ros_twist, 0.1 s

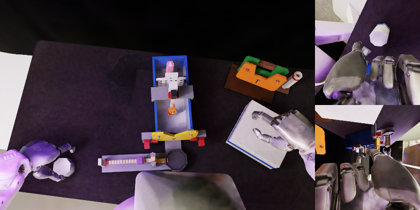R 398 -240 194, 31 60 -74, -83 -20 -51, 28, tips -56 -76 196, -50 -109 196, -28 -77 100, -9 -79 93, 10 -87 83. L 236 369 93, -17 -17 -97, 98 -13 -15, 79, tips -63 52 199, -61 144 199, -23 75 103, -3 77 97, 16 85 87. Camera 180 48 1045, 29 2 -96, 8 -100 0

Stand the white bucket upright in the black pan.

right_twist: {linear: {x: 0.115, y: -0.173, z: 0.155}, angular: {x: 0.16, y: 0.56, z: -0.63}}
right_gripper: {position: 0.029}
right_thumb: {thumb_x: 0.000, thumb_y: 0.000, thumb_z: 0.000}
right_index: {index_x: 0.000, index_y: 0.000, index_z: 0.000}
right_middle: {middle_x: 0.000, middle_y: 0.000, middle_z: 0.000}
right_ring: {ring_x: 0.000, ring_y: 0.000, ring_z: 0.000}
right_little: {little_x: 0.000, little_y: 0.000, little_z: 0.000}
left_twist: {linear: {x: -0.016, y: 0.028, z: -0.018}, angular: {x: 0.00, y: 0.07, z: 0.11}}
left_gripper: {position: 0.082}
left_thumb: {thumb_x: 0.000, thumb_y: 0.000, thumb_z: 0.000}
left_index: {index_x: 0.000, index_y: 0.000, index_z: 0.000}
left_middle: {middle_x: 0.000, middle_y: 0.000, middle_z: 0.000}
left_ring: {ring_x: 0.000, ring_y: 0.000, ring_z: 0.000}
left_little: {little_x: 0.000, little_y: 0.000, little_z: 0.000}
